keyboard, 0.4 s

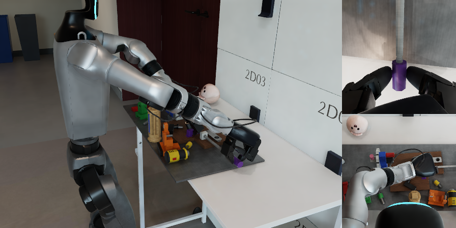R 188 483 770, -12 99 -3, 89 12 43, 17, tips -14 73 126, -15 100 124, -50 44 59. L 82 486 962, 24 96 14, 44 2 -90, 12, tips 7 74 121, 9 94 127, 46 41 54. Camera 514, 0 40 92, 100 -1 0

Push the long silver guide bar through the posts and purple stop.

R> a2 w6 x17 L> x12
